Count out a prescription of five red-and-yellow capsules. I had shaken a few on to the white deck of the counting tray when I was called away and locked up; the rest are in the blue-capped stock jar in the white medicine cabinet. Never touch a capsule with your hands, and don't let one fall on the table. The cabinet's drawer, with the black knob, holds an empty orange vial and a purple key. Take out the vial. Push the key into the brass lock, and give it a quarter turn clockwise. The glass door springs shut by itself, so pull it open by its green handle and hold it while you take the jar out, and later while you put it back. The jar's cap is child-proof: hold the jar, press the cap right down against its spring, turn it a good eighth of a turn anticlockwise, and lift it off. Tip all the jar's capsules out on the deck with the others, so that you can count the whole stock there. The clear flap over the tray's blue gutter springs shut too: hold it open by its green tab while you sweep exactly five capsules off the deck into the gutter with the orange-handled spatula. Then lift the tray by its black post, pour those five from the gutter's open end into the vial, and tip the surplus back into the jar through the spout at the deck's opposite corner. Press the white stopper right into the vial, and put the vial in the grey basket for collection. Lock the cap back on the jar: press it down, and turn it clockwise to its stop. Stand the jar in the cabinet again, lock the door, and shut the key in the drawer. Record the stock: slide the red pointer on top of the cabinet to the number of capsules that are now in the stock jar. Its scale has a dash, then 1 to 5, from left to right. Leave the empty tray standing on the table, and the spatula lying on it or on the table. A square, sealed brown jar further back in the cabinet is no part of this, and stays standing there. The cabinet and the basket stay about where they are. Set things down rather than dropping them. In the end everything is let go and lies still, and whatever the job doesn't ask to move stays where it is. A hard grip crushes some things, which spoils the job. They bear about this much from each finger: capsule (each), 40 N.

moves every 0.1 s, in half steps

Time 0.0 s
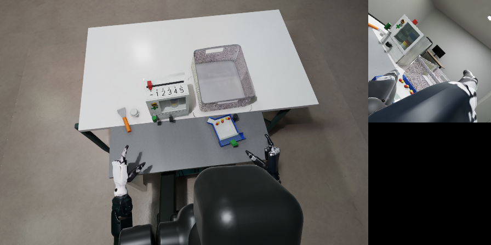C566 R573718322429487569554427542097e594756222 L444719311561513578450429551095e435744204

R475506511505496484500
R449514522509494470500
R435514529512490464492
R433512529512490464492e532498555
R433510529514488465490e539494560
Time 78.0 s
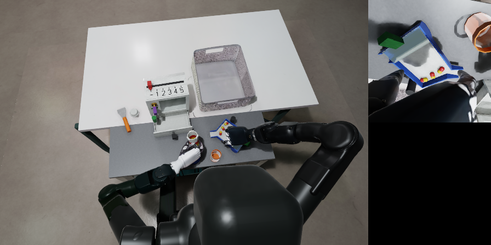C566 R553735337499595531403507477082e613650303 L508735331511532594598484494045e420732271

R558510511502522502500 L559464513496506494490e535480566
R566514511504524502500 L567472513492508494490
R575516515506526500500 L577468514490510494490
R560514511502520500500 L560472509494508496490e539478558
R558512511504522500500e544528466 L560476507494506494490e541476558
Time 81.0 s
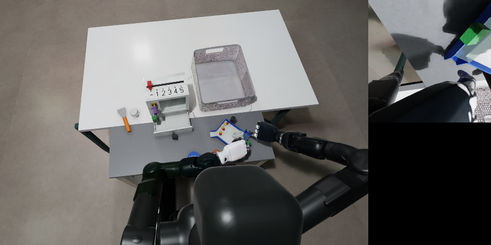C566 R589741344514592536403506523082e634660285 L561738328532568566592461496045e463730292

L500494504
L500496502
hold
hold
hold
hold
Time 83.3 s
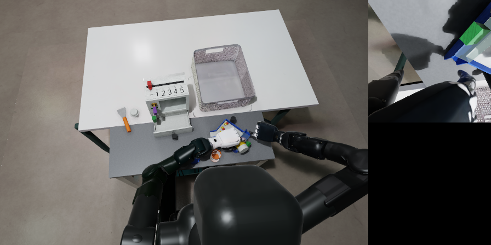C566 R589741344514592536403506523082e634660285 L562741328564577494572444541045e463732290

L495500512476500489490
L493498512476500489490
L493494512476498489490
L496490510476500489490e493488512
L496488510476500489490e493484516
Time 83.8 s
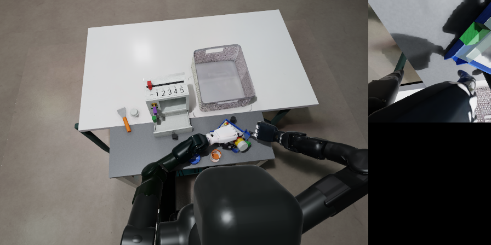C566 R589741344514592536403506523082e634660285 L561740330571567478566448554045e462731292

L493490512478500489490
L493490514478500489490
L493492514476500489490
L493490514476500489490
L493490512478500489490e497488512
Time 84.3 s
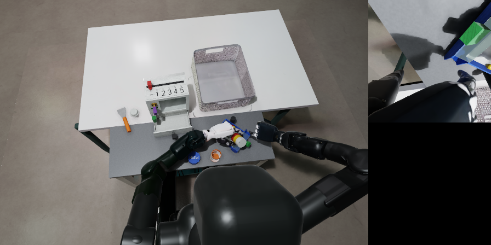C566 R589741344514592536403506523082e634660285 L559738334577555466561454565045e462729293

L498490510480500489490e497488512
L496492508486502493490
L494492510488500493490
L494490508492500496490
L494488504
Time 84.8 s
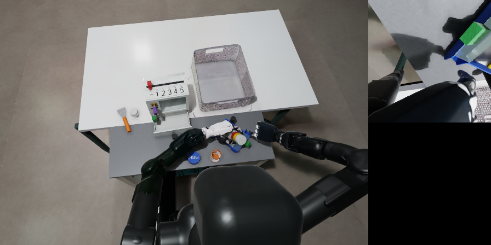C566 R589741344514592536403506523082e634660285 L559736335579546460559459569045e462728295

L494486502
L494486504
L494486506
L494486506498500498490
L498496496514500505490
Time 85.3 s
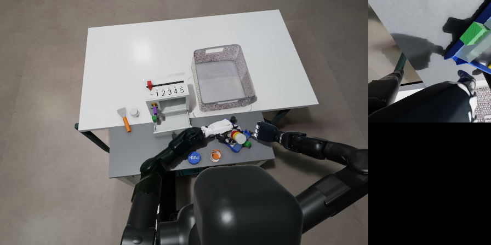C566 R589741344514592536403506523082e634660285 L558733336579547460560458568045e461727296

L505508488530500511490
L507514482535500516490
L507516480535500516490e484492507
L507516480535502516490e484490507
L505520482537502518490
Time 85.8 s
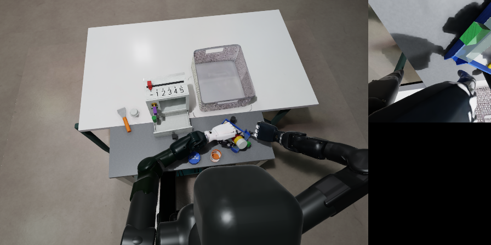C566 R589741344514592536403506523083e634660285 L560737332571567477566448554045e459726296

L507514486537502516490
L507510484537502514490
L505506486537502514490
L505502486537502516490
L504500490537500516490
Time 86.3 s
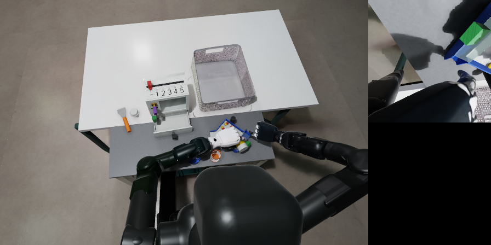C566 R589741344514592536403506523083e634660285 L561740329561579502574443536045e458725297

L506496490537502516490
L504496490535502516490
L504492492535502516490
L502492494537502516490
L502494494537502518490
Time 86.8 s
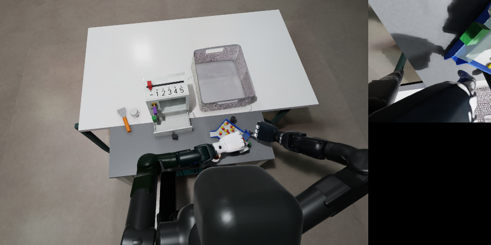C566 R589741344514592536403506523083e634660285 L562739328549582528582445518045e458722300

L476492499535500518490e486504495
L450490504533498518490e464510488
L429486513527494517490
L423486519527494519490
L441484517521496515490
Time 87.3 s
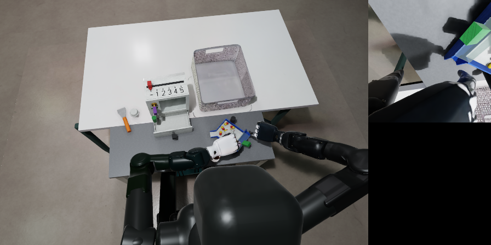C566 R589741344514592536403506523083e634660285 L550736329535579551589455508045e450720300

L441482515521498513490e458496492
L433478515527496515490e453498488
L439484511521496513490
L436494507521496513490
L428494505525498515490
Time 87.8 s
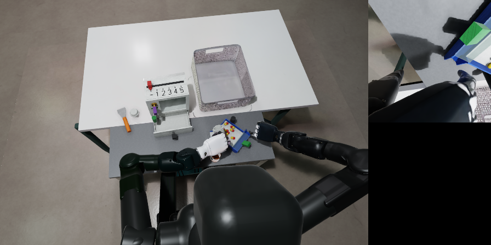C566 R589741344514592536403506523083e634660285 L537731332526569567593463502045e440718298

L430498501521498515490
L426506499521498515490
L424510495523498513490e434504463
L420514490521498513490e432506455
L421522484519498513490
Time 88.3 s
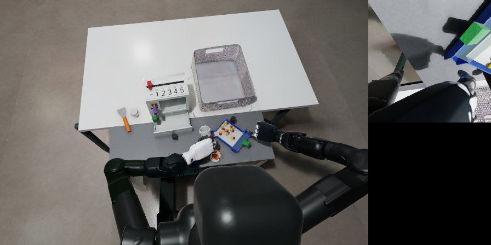C566 R589741344514592536403506523083e634660285 L520731332518556581596473497045e426717292

L421524482521498513490
L419530480521498515490
L445526485512500511490
L445528485512498509490
L437524487520498511490
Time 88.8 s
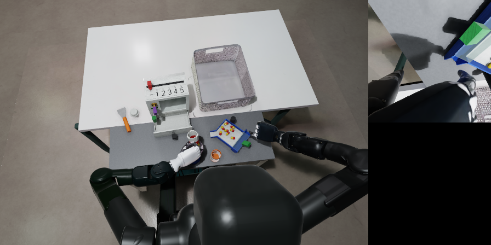C566 R589741344514592536403506523083e634660285 L506735329514542590598483493045e413717282

L423532482519496513490
L443530487510496510490e462508444
L445532487512496511490e469512441
L438534489519494513490
L433542487517494515490
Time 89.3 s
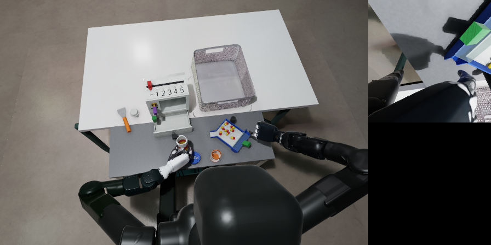C566 R589741344514592536403506523083e634660285 L492740326509528596599492493045e405718270

L442548491515494515490
L458544494515494513490e492524448
L470542495512494511490e500530452
L476536495510494508490
L486524495506498504490
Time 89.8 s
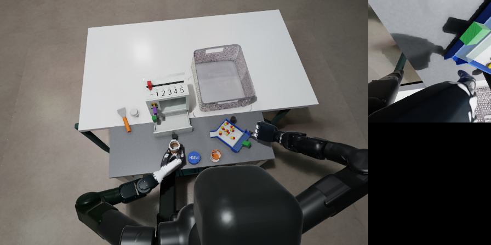C566 R589741344514592536403506523083e634660285 L483748325502516599600502497045e402721260

L496520496
L498518498
L502518498e509520480
L502518498e511522476
L500518498
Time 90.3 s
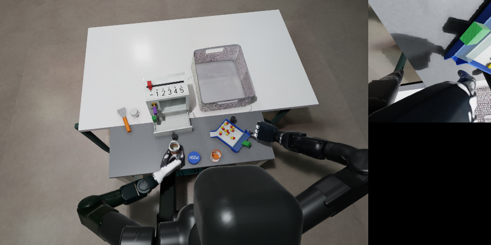C566 R589741344514592536403506523083e634660285 L483751325503515599600502497045e403724257

L498518498
L500516498
L502510498
L502504498
L502504498
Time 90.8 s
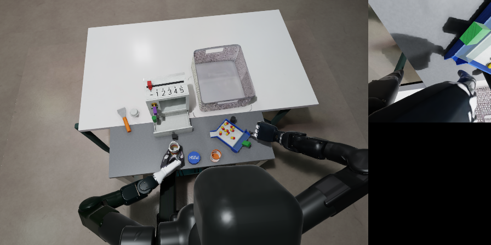C566 R589741344514592536403506523083e634660285 L483753325502515599600502497045e404725256

L502504498
L502504498
L500504498
L500504498
L500504498
hold
R490496492 L500502500498500502530
R481494483 L500502500500500502530
R461490468 L500500500500500500523
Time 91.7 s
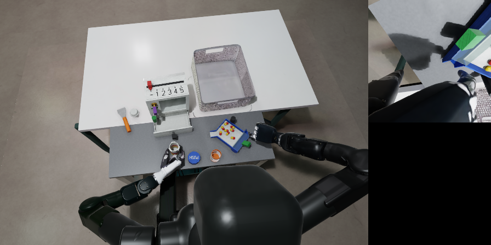C566 R587741342515592536403507523083e634660285 L483753325502515599600503497062e404726256

R452484460 L500498500500500500506
R460496454
R476508455 Le505510486
R491512470 L495490474e496506466
R501510484e510516490 L492480448
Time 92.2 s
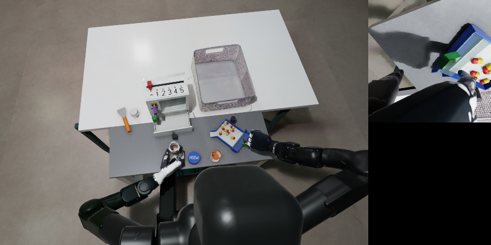C566 R580741334514592537403505523083e635661284 L484751323503515599600502497064e404726253

R502504496e508514490 L483478429496498500500
R502502496 L467484428492494504500
R504504496 L472492451494496504500
R502502498 L457494480492496502493
L434494501490494502493
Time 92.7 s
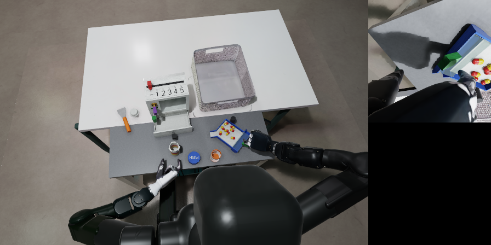C566 R580741334514592536403505523083e636662283 L477749312499521598600502500064e398722244

L436490507492494502500e469460471
L437488517494494502494e475466473
L433490525492490498495
Re506510494 L433490527494490498500
Re506512492 L430490535496490500500
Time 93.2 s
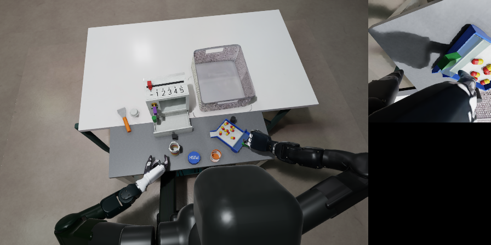C566 R580741334514592537403505523083e636663283 L462747317494528596600500507058e392713240

L432490541496492500500
R502504498 L432486547496490500500e490484490
L454486532498494500500e499500482
L457492530498492498493
L448500536494490498493
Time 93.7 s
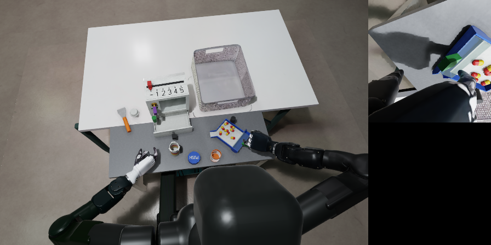C566 R580741333514592536403505523083e637664282 L450745325488532594599498514053e390709239

L438494549496488500500
L458488536500494500500e500502498
L460488536500494500500e504508498
L452494542496490498500
L444498551494486498500
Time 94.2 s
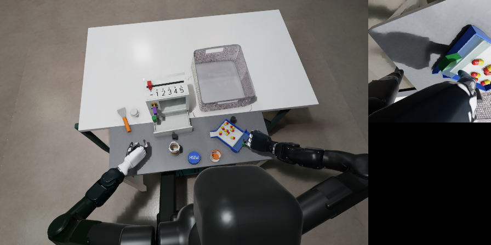C566 R580741333514592536403505523083e637664282 L437744335480536591598498522052e390709241

L462492538498492500500
L466492542500494500500
Re506508494 L460496550498492500500e509514522
Re506510494 L449498562498488500500e513516529
L472494543500492498500
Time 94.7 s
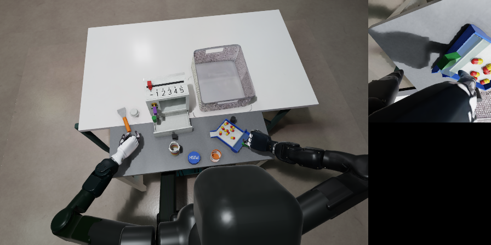C566 R580741333514592536403505523083e637665282 L427744346472537589595499530052e391710246

R502502498 L476498545502492500500
L476504549500490502500
L472508553500490502500
L480502545500492500500
L489500530
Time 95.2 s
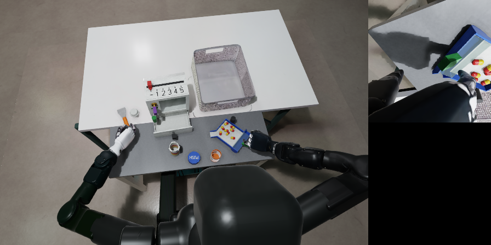C566 R580741333514592536403505523083e637665281 L420746356465537586593500538052e393712252

L497508520500498500500
L499516516500498502500
L501518514
L502514510500498500500
L502510510
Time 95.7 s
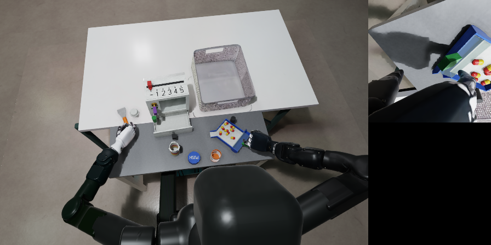C566 R580741333514592536403505523083e637665281 L419750359463537585592502540052e396714255

L502510510502498500500
L500510510
L502510510500498502500
L502504508
L504500504
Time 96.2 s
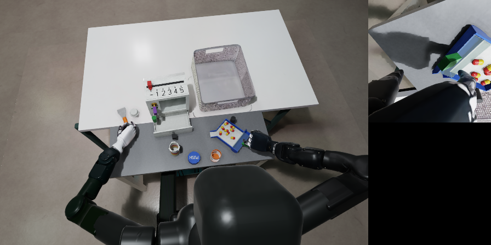C566 R580741333514592536403505523083e637665281 L419752360461537584591502541051e397716257

hold
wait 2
L500510500
L500518502
L502522500
L504520500
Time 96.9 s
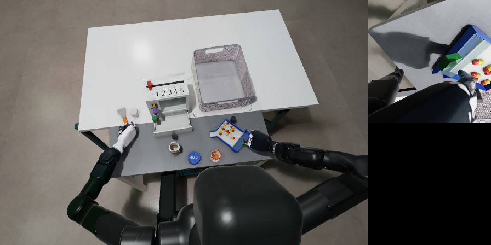C566 R580741333514592536403505523083e637665281 L419755361460537584591503542051e398718257

L504516500
L502516498
L504514498
L504516498
L504512498e512518495
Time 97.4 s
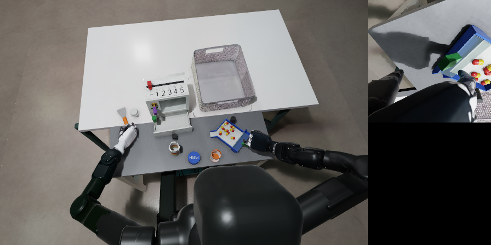C566 R580741333514592536403505523083e637665281 L419758361460536584591503541051e400720258

L502508498500500498460e508514494
L500504498500500496460
L500502498500500498476
L500502498500500500486
L500502498500500500486
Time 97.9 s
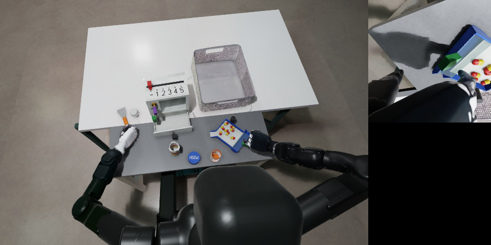C566 R580741333514592536403505523083e638665281 L420759361461536585591502541018e401721257

L500502498500500498486
hold
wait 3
R508498492 L500474498496498498490
R515496487 L500448496492498496490
R519498485 L507430480486496495490
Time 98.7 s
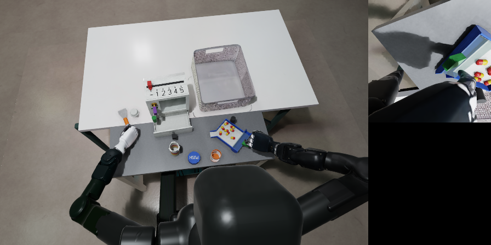C566 R582741332515592536403506524083e638665279 L421756359461543581590501543018e399718256

R515500485 L503422468482492495490
R511500486 L510428466484494495490
R511504486 L516434463484496495490
R511506486 L524436459484496495490e464430496
R511508484 L530432457486496497490e466422502
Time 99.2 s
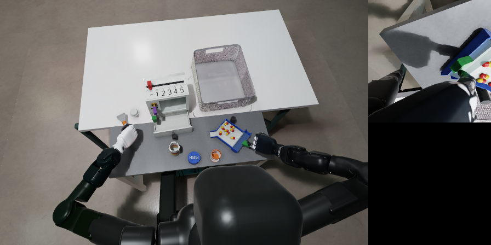C566 R585741330515592537403506524083e640665276 L425742349460560569587502549019e391707253

R509510486 L530430461486498499490
R509512486 L536430466486498497490
R509514486 L542432466488498495490
R506510490 L527450481e487440515
R504510494 L533454483494502498490e489436522
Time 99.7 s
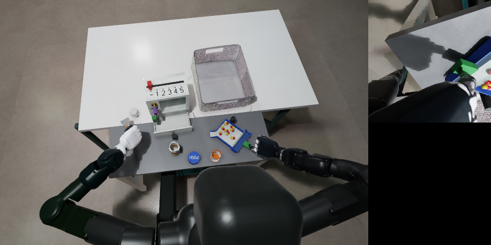C566 R587744328514592536403506523083e641665274 L434731340461571559586504551019e387695256

R504510496 L535452476488500497490
R506514492 L553436474490502494490
R504510494 L535452488
R502506498 L538454492496502496490e503460528
L547456482490498492490e506458538
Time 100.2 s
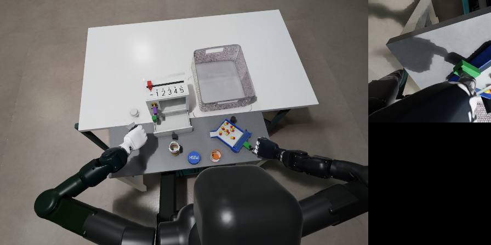C566 R588746326514592536403506523083e642666273 L443724334466580549585505552019e387687262

L561444479490500492490
L540456492
L546462496496502494490
L558466491489500487490
L577456489489502485490
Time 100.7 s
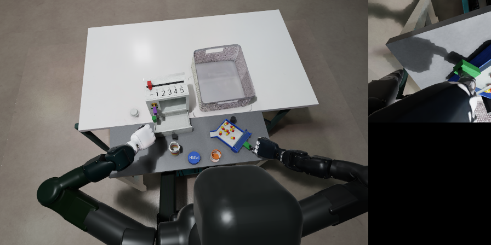C566 R588746327514592536403506523083e642666273 L454717329471588538584504554019e390682271

L552464496496504492490
L556468501496504490490
L564472497489500485490
L580468498487500483490
L554474502494502490490e528476543
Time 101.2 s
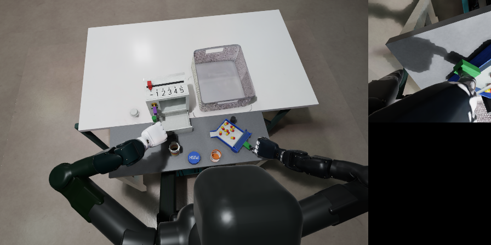C566 R588746327514592536403506523083e642666273 L469711328481594529585501553019e398682283

L556478509493502488490e528476541
L560482509487498485490
L572480511485498483490
L577486514485500483490
Re504508494 L579490522483498481490
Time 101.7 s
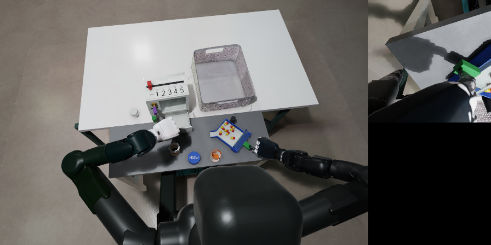C566 R588746327514592536403505523083e642666273 L483709330494599515583497555019e407681294

Re504508494 L569492519485498483490
R502502496 L569496523483496481490e546504538
R504504494 L571500529481494479490e548508536
L559502531485496483490
L559506531483496483490
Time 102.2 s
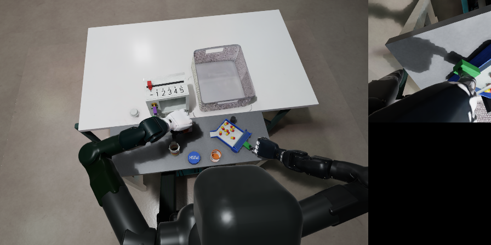C566 R588746327514592536403505523083e642667273 L498710336509600499580494560019e418684302

L560510537479494481490
L553510532485496485490
L550512534483494483490
L554514541479494481490
L544514534483494485490
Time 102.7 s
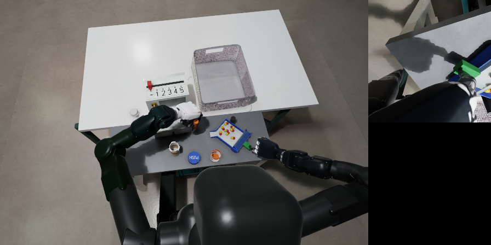C566 R588746327514592536403505523083e642667273 L509713346523596483574494566019e428690307

L544514534481494485490
L550514542477492481490
L538510536483494485490
L539508526485496487490
L539504526483496485490
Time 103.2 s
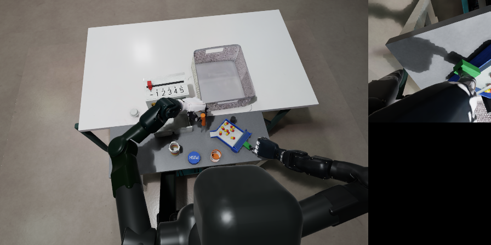C566 R588746327514592536403505523083e642667273 L518717353536588469570497572019e438694310

L539504528483494485490
L527498517490496492490
L526494509492498494490
L526490507492500492490
L526490505492500492490
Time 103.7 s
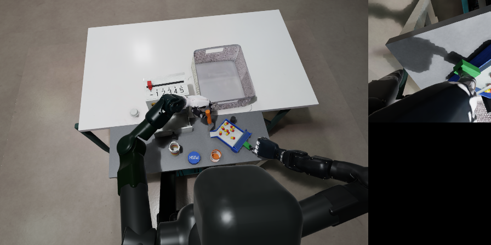C566 R588746327514592536403505523083e642667273 L524718357544581461567500574019e445695311

L522490505494500494490
L520490505494500494490
L518490505494500494490
L518492503496500496490
L516492503496500496490
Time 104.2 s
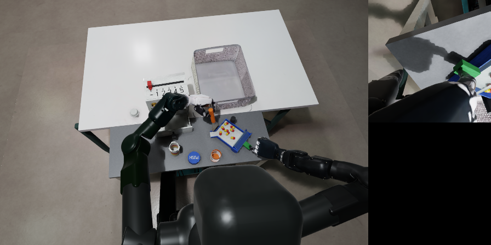C566 R588746327514592536403505523083e642667273 L527718359548577457565501576019e449695312

L512492501
L506492500
L504492498
L502492498
L502492498
L502494500
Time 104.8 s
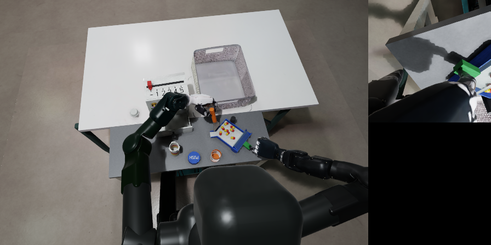C566 R588746327514592536403505523084e642667273 L528717359549576457565501576019e450695312

hold
hold
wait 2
L510514490504486502490
L519528483506472504490
L513542481504482502490
